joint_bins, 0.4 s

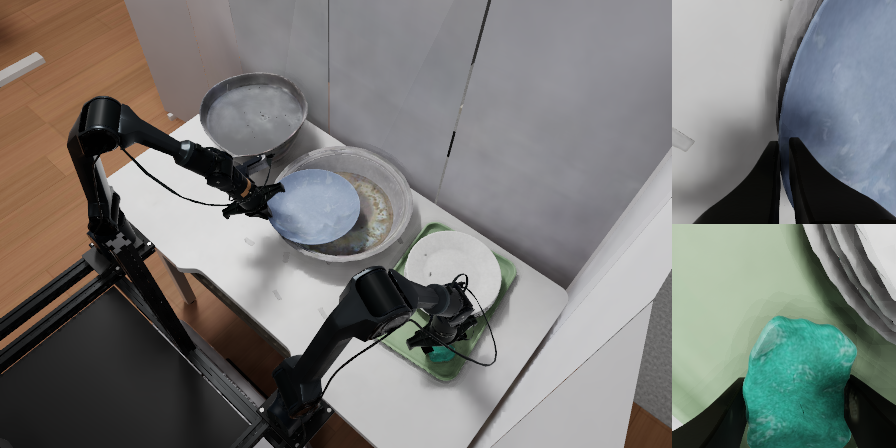R joints -24 116 -63 1 39 -85, 319 -436 19, 0 0 -100, 88 -47 0, 56. L joints -39 101 -50 11 21 -105, 289 80 90, 33 -20 -92, 76 -52 38, 6. Camera -173 -561 1198, 42 37 -83, 66 -75 0

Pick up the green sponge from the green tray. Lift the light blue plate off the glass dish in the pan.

128 128 128 128 128 128 103 127 126 133 130 125 126 0
